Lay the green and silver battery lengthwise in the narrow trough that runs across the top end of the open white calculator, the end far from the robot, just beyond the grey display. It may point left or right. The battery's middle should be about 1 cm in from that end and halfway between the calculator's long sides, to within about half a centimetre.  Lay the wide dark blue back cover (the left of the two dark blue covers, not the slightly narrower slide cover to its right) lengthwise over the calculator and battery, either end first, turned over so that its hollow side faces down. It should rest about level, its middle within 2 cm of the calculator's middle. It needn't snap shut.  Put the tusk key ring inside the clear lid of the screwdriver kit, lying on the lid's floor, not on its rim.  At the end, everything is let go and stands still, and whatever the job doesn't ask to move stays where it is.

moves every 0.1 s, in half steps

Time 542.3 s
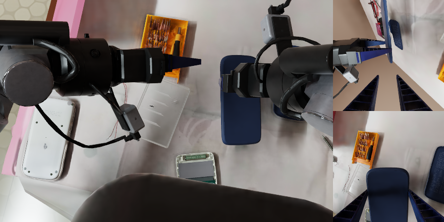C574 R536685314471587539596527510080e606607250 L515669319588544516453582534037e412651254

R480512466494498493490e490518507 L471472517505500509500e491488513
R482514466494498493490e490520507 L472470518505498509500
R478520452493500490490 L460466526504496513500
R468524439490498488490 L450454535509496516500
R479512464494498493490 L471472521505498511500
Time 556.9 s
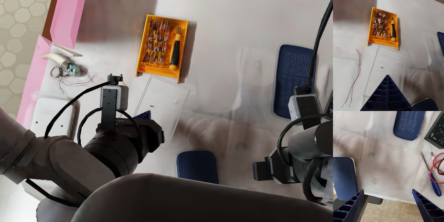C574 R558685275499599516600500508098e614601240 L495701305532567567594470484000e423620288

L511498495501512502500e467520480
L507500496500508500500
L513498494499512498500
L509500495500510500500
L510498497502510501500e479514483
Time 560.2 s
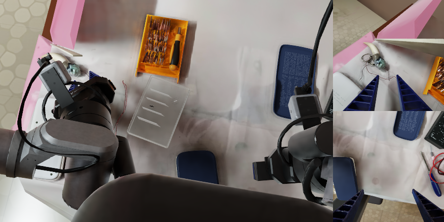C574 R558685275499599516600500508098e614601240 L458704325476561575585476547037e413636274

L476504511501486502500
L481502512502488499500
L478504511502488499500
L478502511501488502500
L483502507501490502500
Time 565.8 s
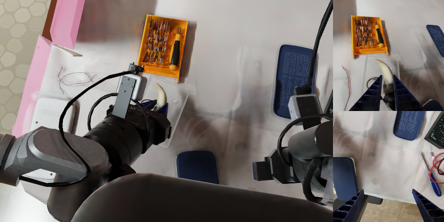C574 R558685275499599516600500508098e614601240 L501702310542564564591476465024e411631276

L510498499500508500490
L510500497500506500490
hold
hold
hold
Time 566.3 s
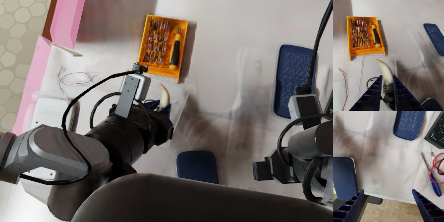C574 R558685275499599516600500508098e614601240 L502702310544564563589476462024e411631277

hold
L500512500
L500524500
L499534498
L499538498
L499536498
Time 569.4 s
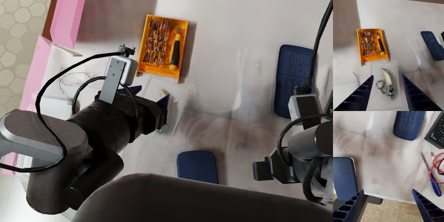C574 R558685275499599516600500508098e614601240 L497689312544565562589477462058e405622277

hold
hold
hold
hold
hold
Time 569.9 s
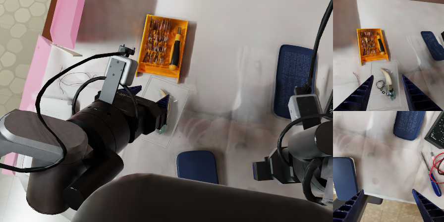C574 R558685275499599516600500508098e614601240 L497690312544565562589477462058e405622277

done
